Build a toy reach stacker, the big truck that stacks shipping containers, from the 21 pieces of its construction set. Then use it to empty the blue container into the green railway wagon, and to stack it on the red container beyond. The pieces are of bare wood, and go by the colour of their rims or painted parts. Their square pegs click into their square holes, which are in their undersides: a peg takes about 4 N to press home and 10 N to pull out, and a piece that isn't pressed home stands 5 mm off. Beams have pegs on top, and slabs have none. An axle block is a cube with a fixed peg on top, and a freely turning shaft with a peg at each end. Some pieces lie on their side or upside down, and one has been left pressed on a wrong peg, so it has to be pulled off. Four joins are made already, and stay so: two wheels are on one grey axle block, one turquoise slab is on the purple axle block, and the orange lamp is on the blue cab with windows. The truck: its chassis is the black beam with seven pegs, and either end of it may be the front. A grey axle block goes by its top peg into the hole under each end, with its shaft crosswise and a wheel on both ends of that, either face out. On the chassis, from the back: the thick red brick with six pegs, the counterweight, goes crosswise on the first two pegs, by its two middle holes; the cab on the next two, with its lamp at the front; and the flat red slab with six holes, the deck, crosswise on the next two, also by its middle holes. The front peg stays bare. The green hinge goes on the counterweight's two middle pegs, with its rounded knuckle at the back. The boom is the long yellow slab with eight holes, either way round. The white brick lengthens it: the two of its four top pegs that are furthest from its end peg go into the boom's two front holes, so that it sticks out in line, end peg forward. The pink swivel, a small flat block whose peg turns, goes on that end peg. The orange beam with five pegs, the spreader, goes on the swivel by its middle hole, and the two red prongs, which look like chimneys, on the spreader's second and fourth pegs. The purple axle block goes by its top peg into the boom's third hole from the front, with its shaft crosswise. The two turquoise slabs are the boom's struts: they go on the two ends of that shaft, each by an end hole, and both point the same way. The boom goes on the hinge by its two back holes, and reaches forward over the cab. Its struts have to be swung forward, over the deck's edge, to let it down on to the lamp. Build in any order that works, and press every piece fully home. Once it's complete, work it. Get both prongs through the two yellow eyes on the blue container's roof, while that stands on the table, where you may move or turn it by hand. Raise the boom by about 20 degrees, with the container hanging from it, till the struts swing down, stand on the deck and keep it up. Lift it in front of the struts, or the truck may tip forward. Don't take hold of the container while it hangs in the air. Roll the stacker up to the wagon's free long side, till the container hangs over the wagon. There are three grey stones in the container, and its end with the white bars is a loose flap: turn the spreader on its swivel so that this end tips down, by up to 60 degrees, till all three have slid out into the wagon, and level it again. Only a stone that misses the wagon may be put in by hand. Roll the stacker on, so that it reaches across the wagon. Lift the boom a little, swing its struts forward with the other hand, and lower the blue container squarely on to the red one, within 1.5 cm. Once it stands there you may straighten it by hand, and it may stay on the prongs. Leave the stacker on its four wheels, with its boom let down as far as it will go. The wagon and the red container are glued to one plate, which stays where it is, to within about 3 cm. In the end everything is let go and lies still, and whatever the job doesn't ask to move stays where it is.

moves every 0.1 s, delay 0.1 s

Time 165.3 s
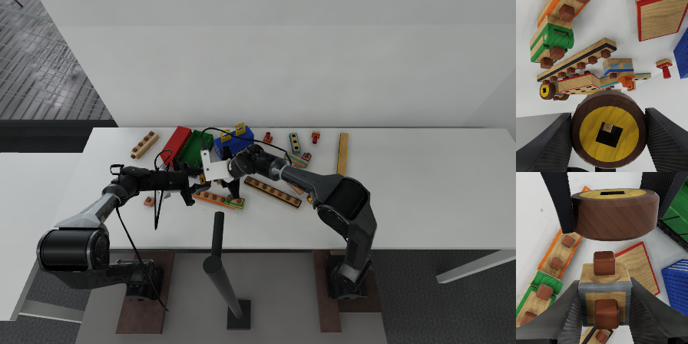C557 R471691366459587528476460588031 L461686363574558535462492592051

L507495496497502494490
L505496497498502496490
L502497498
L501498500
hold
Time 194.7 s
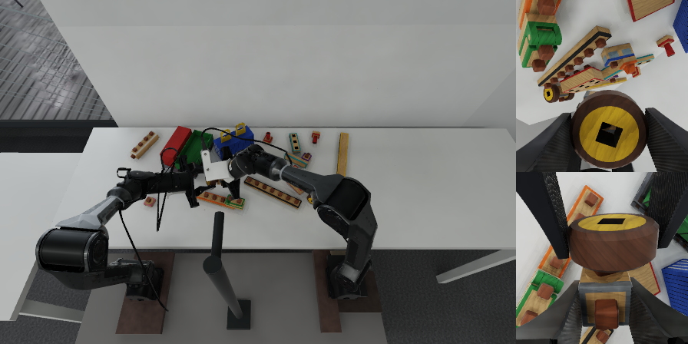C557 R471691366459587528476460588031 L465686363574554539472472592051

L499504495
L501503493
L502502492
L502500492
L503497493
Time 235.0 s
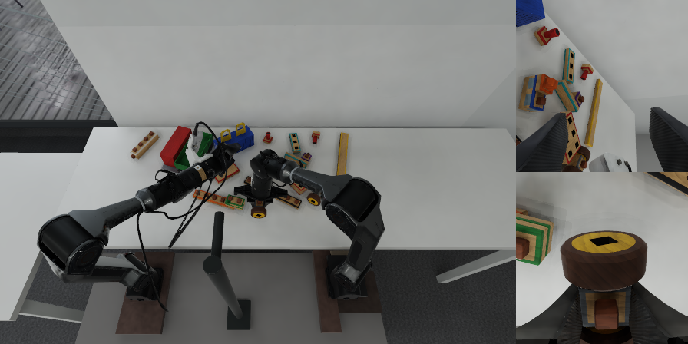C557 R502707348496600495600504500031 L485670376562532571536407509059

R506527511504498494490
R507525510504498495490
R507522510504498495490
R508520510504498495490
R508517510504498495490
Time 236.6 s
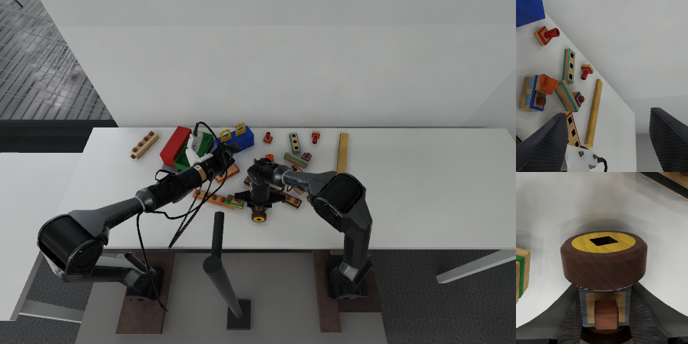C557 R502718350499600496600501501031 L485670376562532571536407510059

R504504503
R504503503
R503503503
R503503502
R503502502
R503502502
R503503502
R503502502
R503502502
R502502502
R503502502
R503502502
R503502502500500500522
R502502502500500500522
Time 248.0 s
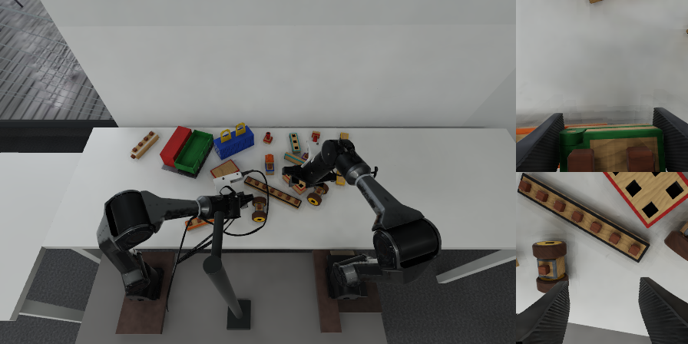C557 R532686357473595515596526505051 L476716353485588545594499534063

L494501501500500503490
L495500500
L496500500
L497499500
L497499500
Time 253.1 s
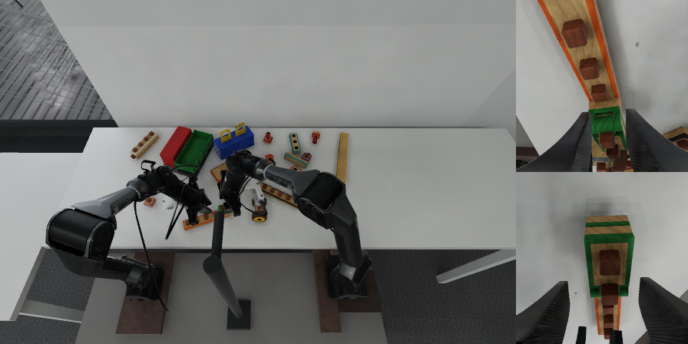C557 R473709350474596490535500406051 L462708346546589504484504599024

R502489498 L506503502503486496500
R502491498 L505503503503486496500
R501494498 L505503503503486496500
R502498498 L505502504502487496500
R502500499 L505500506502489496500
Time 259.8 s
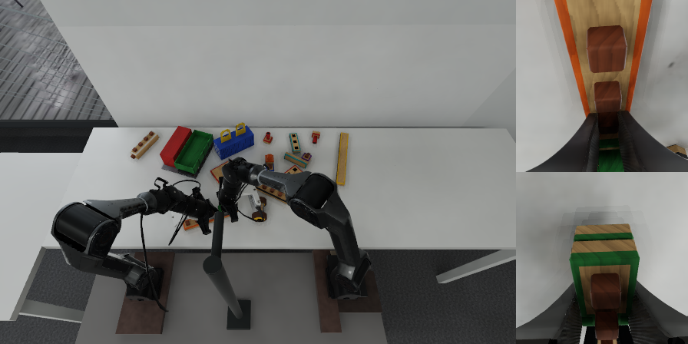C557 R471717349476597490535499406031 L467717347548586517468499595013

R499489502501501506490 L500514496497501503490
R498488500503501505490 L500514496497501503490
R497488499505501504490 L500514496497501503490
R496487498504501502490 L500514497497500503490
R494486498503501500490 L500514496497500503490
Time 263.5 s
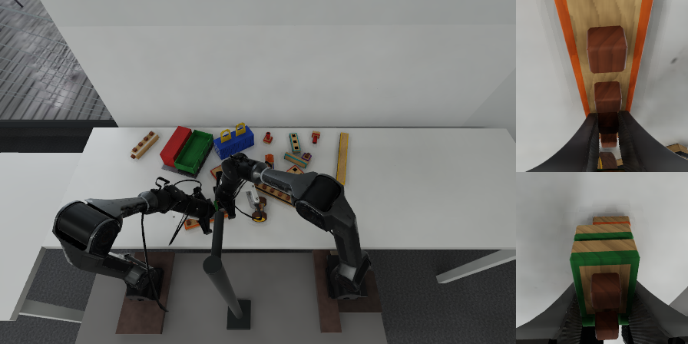C557 R469710349471596493534504406031 L468717347548586516469500595013

R504511499 L497514496497500503490
R503508498 L497514496497500503490
R502505498 L497514496497500503490
R501502498 L497514496497500503490
R500501497 L497514496497500503490
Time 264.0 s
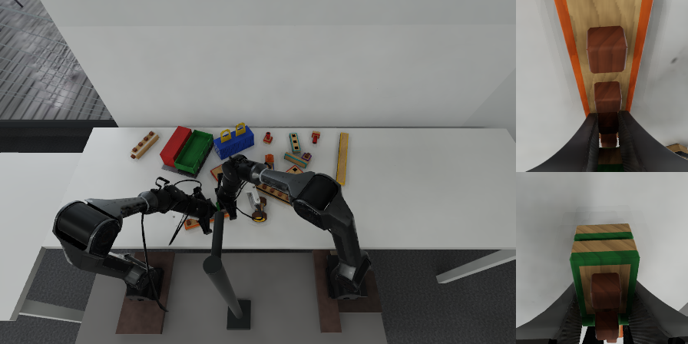C557 R470712350473596493534503406031 L468717347549586516469500595013

R500501498 L497514496497500503490
R500501498 L497514496497500503490
R500500498 L497514496497500503490
R500500498 L497514496497500503490
R500500498 L497514496497500503490
R500500498 L497514496497500503490
R500500498 L497514496497500503490
R500500498 L497514496497500503490
R500500496 L497514496497500503490
R499500494501500498490 L497514496497500503490
R498500496499499497490 L497514496497500503490
R497499498497499496490 L497514496497500503490
R499498499495499499490 L497514496497500503490
R502497500495500502490 L497514496497500503490
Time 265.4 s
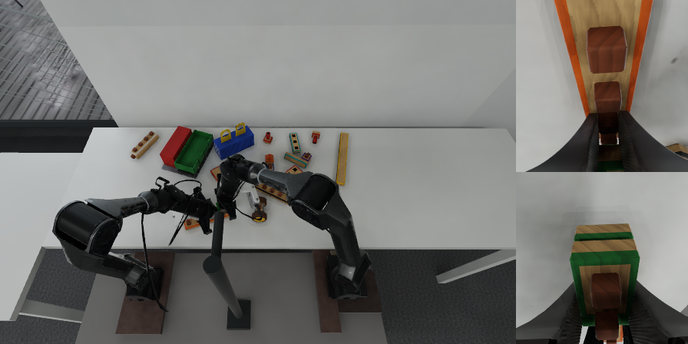C557 R470713350477597492535501406031 L468717347549586516469500595013

R503497499498500505490 L497514496497500503490
R505496498500500506490 L497514496497499503490
R503494495504500505490 L497514496497500503490
R501492493506500503490 L497514496497500503490
R498491493505500499490 L497514496497500503490
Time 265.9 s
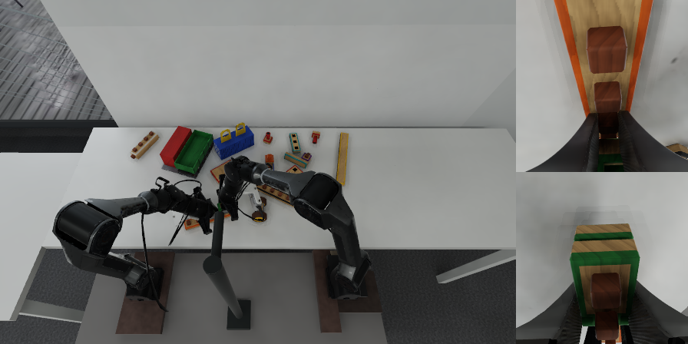C557 R471714349471596494534504406031 L468717347549586516469500595013

R496491492503499495490 L497514496497500503490
R495490495500499494490 L497514496497500503490
R493490497497499494490 L497514496497500503490
R495490499494499498490 L497514496497500503490
R497490501493500501490 L497514496497500503490
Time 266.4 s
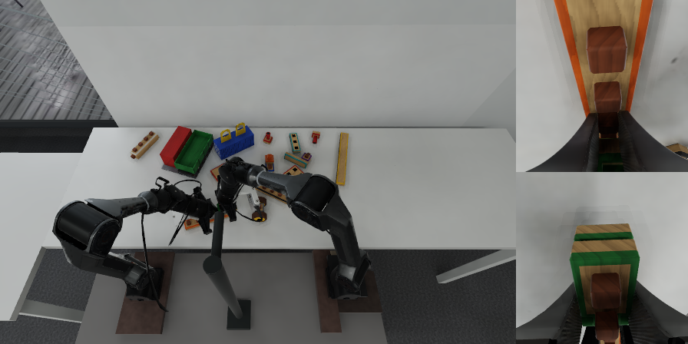C557 R471714349480598494535502406031 L468717347549586516469500595013

R500491501495500505490 L497514496497500503490
R502490501497500508490 L497514496497499503490
R501490499501500507490 L497514496497499504490
R500490496504500505490 L497514496497500504490
R499490497503500502490 L497514496497500503490
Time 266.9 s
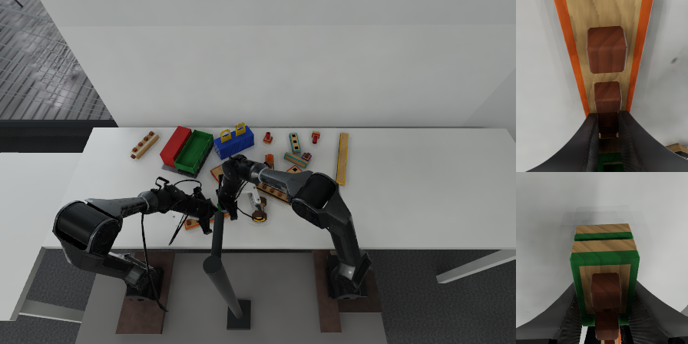C557 R471714349474596492534501406031 L468717347549586516469500595013

R498490497502499499490 L497514496497500503490
R498490497 L497514496497500503490
R498490497 L497514496497500503490
R498490497 L497514496497500503490
R498490497 L497514496497500503490
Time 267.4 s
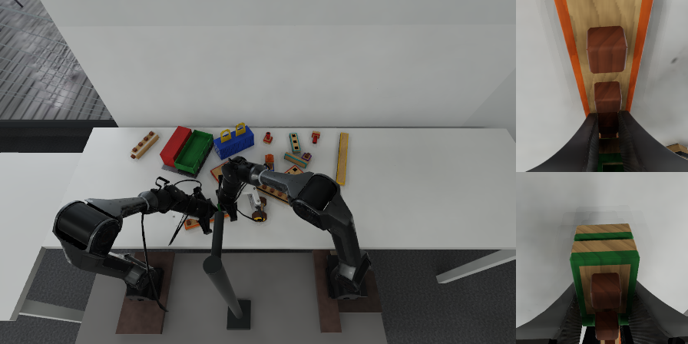C557 R471714349475597494534503406031 L468717347549586516469500595013

R498491498 L497514496497500503490
R497492499 L497514496497500503490
R498493500 L497514496497500503490
R499494500 L497514496497500503490
R499495501 L497514496497500503490
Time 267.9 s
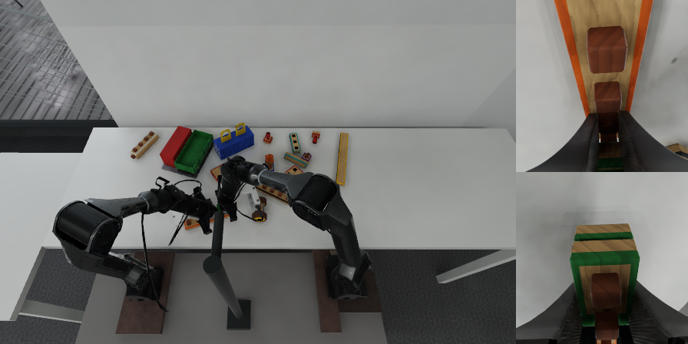C557 R471713348476597493535502406031 L468717347549586516469500595013

R499496501 L497514496497500503490
R499497501 L497514496497500503490
R500498502 L497514496497500503490
R500498502 L497514496497500503490
R500499502 L497514496497500503490
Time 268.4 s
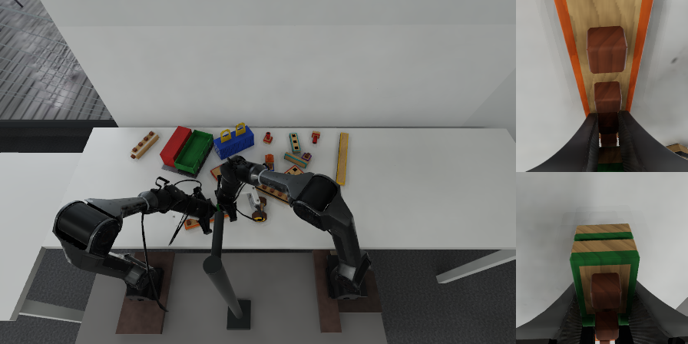C557 R471712348476597493535502406031 L468717347549586516469500595013

R500500502 L497514496497500504490
R500500502 L497514496497500504490
L497514496497500503490
L497514496497500503490
L497514496498500504490
L497514496497500503490
L497514496497500503490
R500495501 L497507498499499504490
R500491501 L497501499500498504490
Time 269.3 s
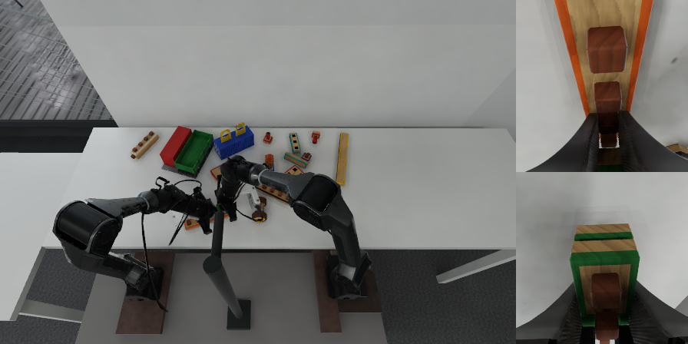C557 R471712348476597493535502406031 L468717347548586516468500595013

R500492501 L497502499499499504490
R501494501 L497505499499499503490
R503498500 L497505499500500503514
R503500499 L496505500500500502506
R504501500 L497505500
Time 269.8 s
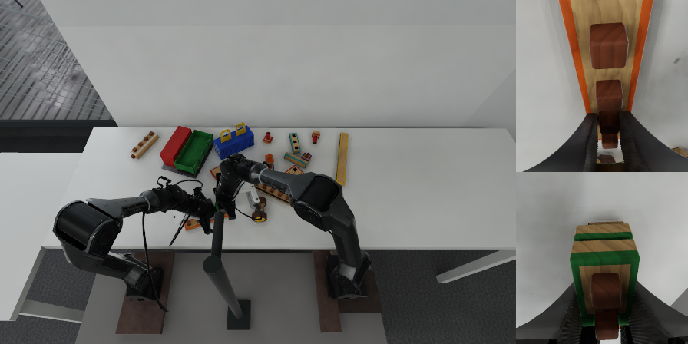C557 R469709348474596493535503406031 L468717346547587514468502595021

R504502500 L496505502
R504502500 L496505501
R504502500 L497504501
R504502500 L497504501
R503502500 L494498500
R502502500 L491492499
R502501500 L487483497
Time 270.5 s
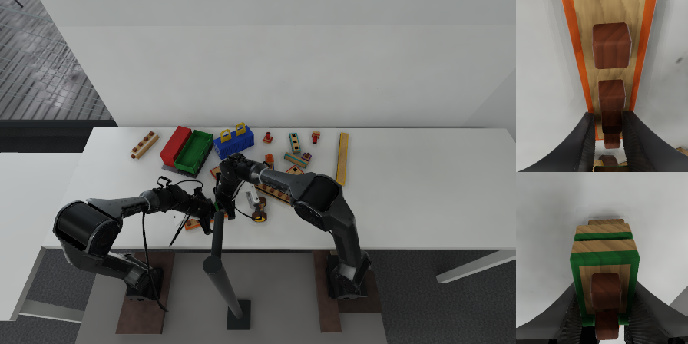C557 R469709348474596493534503406031 L467717346545588515468500595019

R502501500 L485475495
R509499500502492498490 L492477495
R516496500504485497490 L498484497
R521493499506478497490 L502489501
R524492501507477497490 L504490503
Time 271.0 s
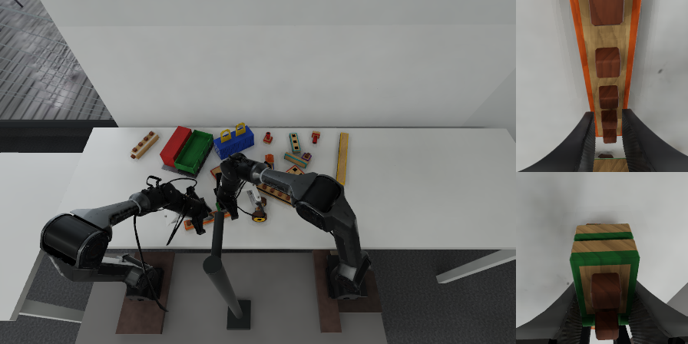C557 R472707347476597493546505412031 L462714344543589514467501594019

R525493502508476496490 L504490503502500498500
R525494503508476496490 L504490503502500498500
R525494503507476496490 L503492503
R526495503507476496490 L503495502
R526495503507476495490 L502497501
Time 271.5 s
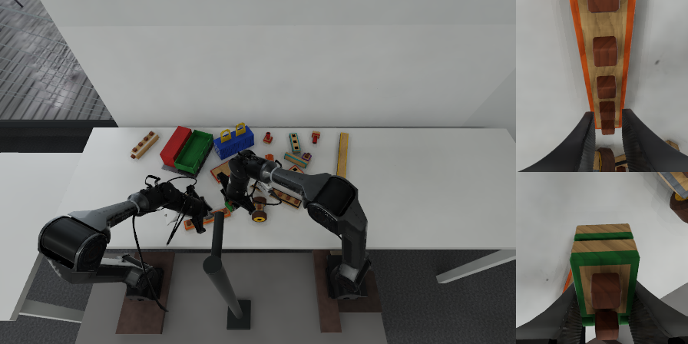C557 R481703348480598495573511433031 L463712345544588515467500594019

R526495502508476495490
R525495503508476495490
R525496503507476495490
R526497503507476495490
R526497503507476495490
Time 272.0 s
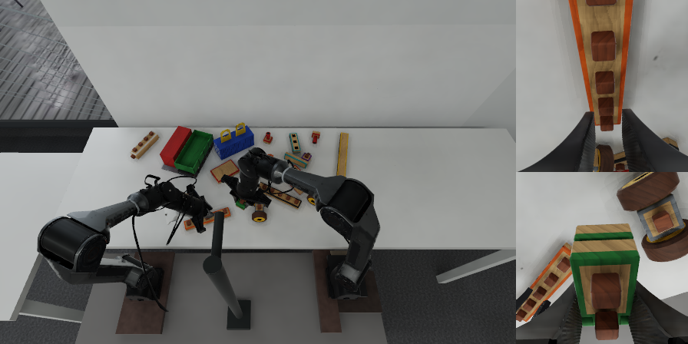C557 R490699347485599499591514461031 L463711345544588515467500594019

R526498503507475494490
R526499503506475494490
R526501503505475494490
R526503503505475494490
R525505502504475494490
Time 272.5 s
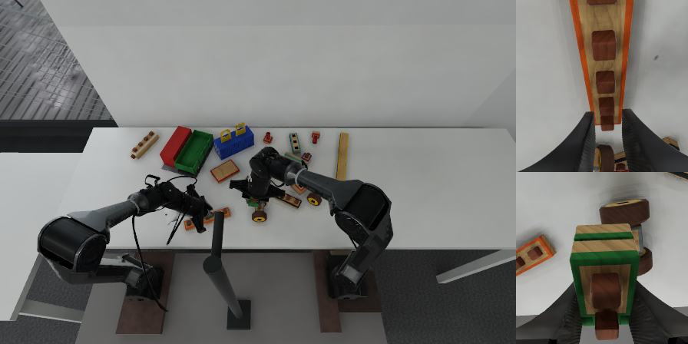C557 R499696347488599502599512495031 L463711345544588515467500594019

R525506501504475493490
R525508501503475493490
R526509501502475493490
R526511500501475492490
R526512500500475492490
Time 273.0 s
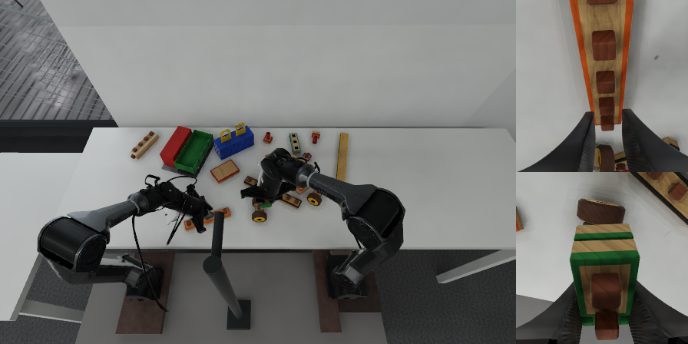C557 R508696346492600503595507530031 L463711345544588515467500594019

R525514499499475491490
R525516498498475491490
R526518497497475490490
R526519497497475490490
R526519496497475490490
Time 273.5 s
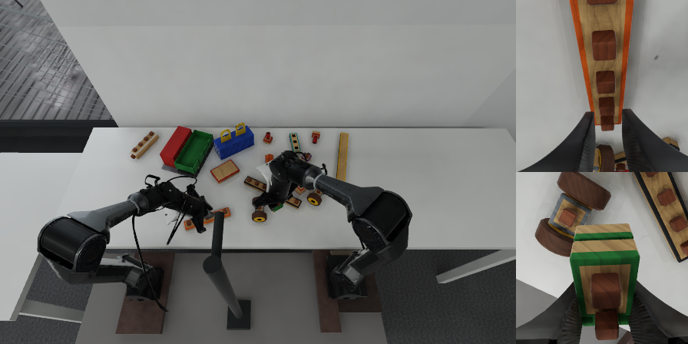C557 R517699344499600501580501560031 L463711345544588515467500594019

R526519496496475490490
R526519496496476490490
R527519496496476489490
R527520496496476489490
R527520496496475489490
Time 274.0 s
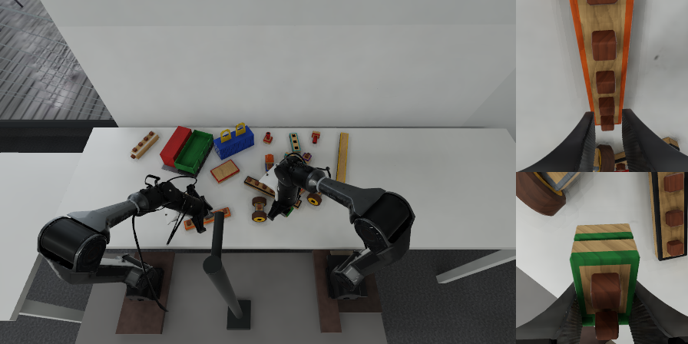C557 R526704342508600499556496583031 L463711345544588515467500594019

R527520496495475489490
R527519496495475489490
R527519496496475489490
R528519495496475489490
R528520495495475489490
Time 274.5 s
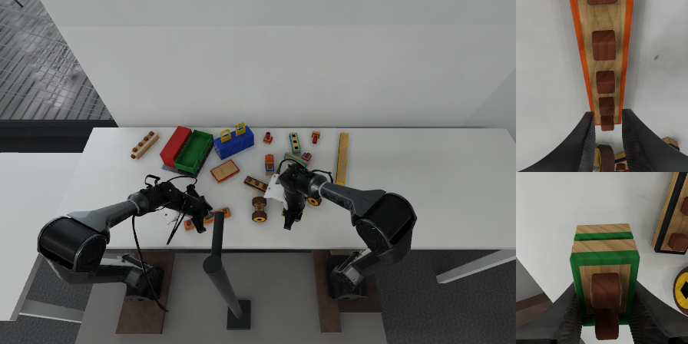C557 R535709340518598500525495597031 L463711345544588515467500594019

R527520495495475489490
R521516497496483491490
R516518498496489493490
R513520498497493494490
R512522498497494494490
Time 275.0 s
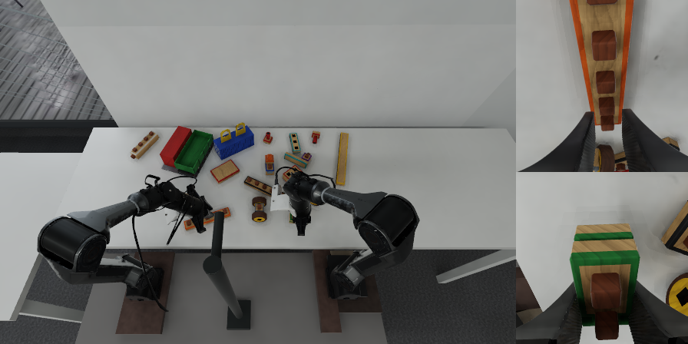C557 R540713339522598503503496600031 L463711345544588515467500594019

R512521498496495493490
R511520497496496493490
R511518497495496493490
R511519496495497494490
R510519496496497494490
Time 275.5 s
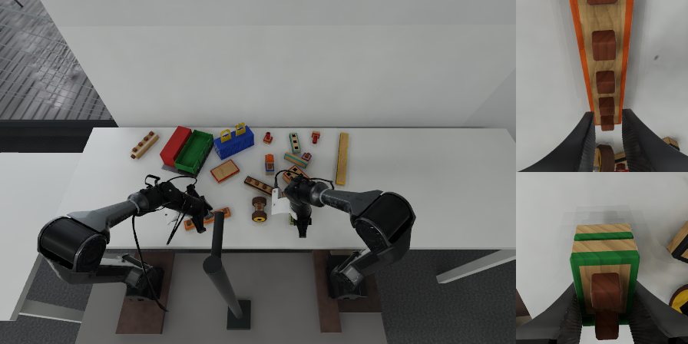C557 R540717339523597504500495600031 L463711345544588515467500594019

R510519496496498494490
R510516496496498494490
R510513496496499494490
R510511496496499494490
R510511496495499494490
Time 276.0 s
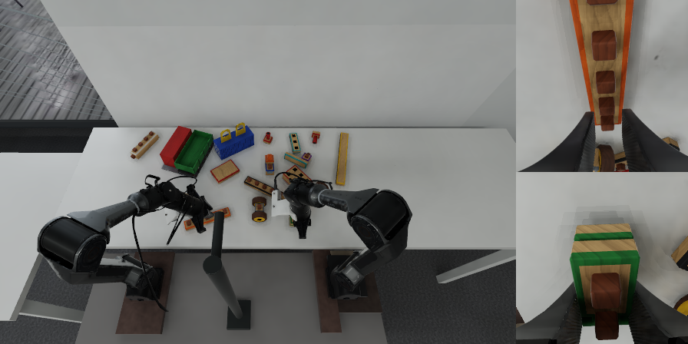C557 R540719339522597505499495600031 L463711345544588515467500594019

R510511496495499494490
R510510496496499494490
R509507496497499495490
R506504497498499496490
R504503498
